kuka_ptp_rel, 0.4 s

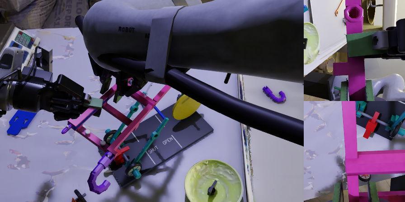R joints 11 10 36 -107 11 127 69, 428 192 327, -2 33 -94, -47 -84 -28, 30. L joints 31 -15 -6 -146 -61 86 47, 382 218 332, 4 -94 -35, 1 -34 94, 19. Camera -8 13 846, 62 13 -78, 9 -99 -9

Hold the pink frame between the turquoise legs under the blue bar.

R: PTP_REL {A1 -0.11, A2 0.13, A3 0.02, A4 -0.04, A5 0.78, A6 0.33, A7 -0.41}
R: GRIP(0.4)
L: PTP_REL {A1 -0.11, A2 0.15, A3 0.02, A4 0.03, A5 0.00, A6 0.10, A7 0.00}
L: GRIP(0.4)
